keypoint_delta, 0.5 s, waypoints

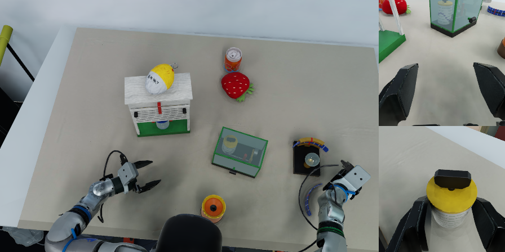R 518 998 309, 69 46 56, 64 -3 -76, 46. L -106 986 319, 87 25 43, 44 -1 -90, 63. Camera 1058, 1 90 44, 100 -1 0

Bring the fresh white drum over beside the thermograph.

R456423496400496537426500594 L500500500498500504502500496
